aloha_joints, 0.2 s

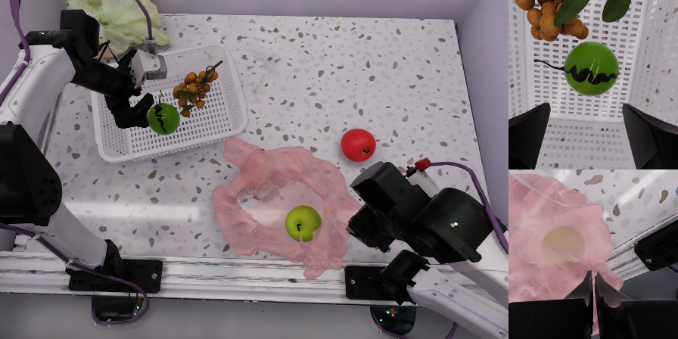R joints 45 47 48 -76 9 87, 99 -193 139, 29 6 -96, -65 -72 -24, 1. L joints 4 105 84 -60 31 69, 369 266 115, 19 -49 -85, -93 -37 1, 85. Camera -26 -13 798, 34 2 -94, 3 -100 -1
[0.064, 1.824, 1.472, -1.041, 0.533, 1.202, 0.98, 0.782, 0.817, 0.835, -1.326, 0.159, 1.512, 0.01]

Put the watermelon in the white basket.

[0.073, 1.831, 1.557, -1.199, 0.579, 1.269, 0.99, 0.782, 0.817, 0.835, -1.326, 0.158, 1.512, 0.00]
